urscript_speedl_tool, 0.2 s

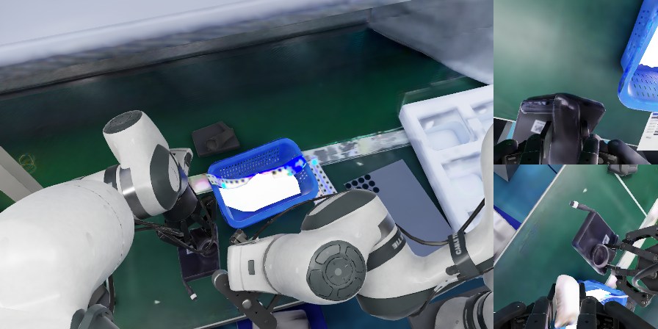R 2 808 218, -30 91 28, -71 -41 57, 27. L -101 903 289, 29 92 -26, 81 -8 58, 37. Camera 1045, 0 89 46, 100 0 0

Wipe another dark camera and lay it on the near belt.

speedl(in_tool([0.048, 0.066, 0.037, 0.04, -0.03, 0.02]), a=5) # right
rq_move(255) # right
speedl(in_tool([-0.032, 0.010, -0.006, -0.01, -0.12, -0.42]), a=5) # left
rq_move(255) # left
